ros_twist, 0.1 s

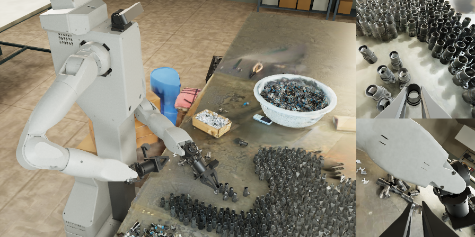R 372 -179 142, 50 86 -9, 76 -38 53, 14. L 627 -200 64, 77 -34 -54, -40 -92 0, 19. Camera 899 -1446 1310, -29 77 -56, 94 35 0

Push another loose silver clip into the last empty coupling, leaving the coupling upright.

right_twist: {linear: {x: -0.017, y: 0.009, z: -0.001}, angular: {x: 0.05, y: -0.01, z: 0.05}}
right_gripper: {position: 0.010}
left_twist: {linear: {x: 0.000, y: 0.000, z: 0.000}, angular: {x: 0.00, y: 0.00, z: 0.00}}
left_gripper: {position: 0.016}
